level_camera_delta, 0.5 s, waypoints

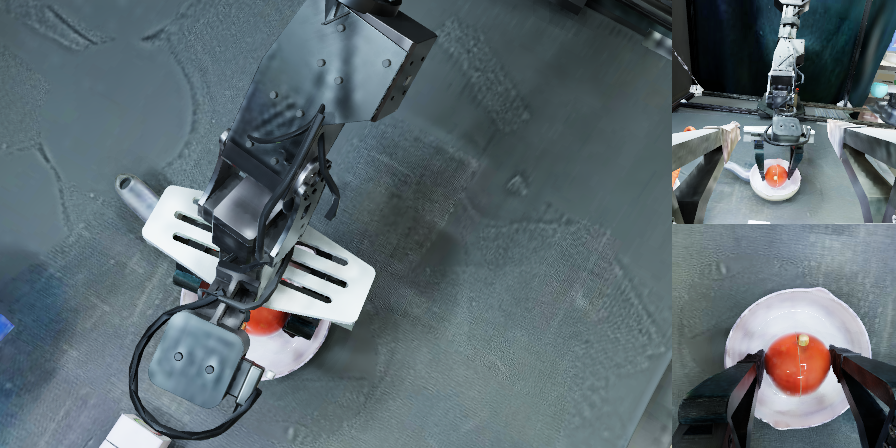R -57 680 75, -13 94 -30, -92 0 40, 50. L -176 448 -110, 51 -4 86, 85 -11 -51, 64. Camera 713, 1 98 20, 100 -1 0

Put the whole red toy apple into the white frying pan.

R501502503501500500514 L500500500500500500500
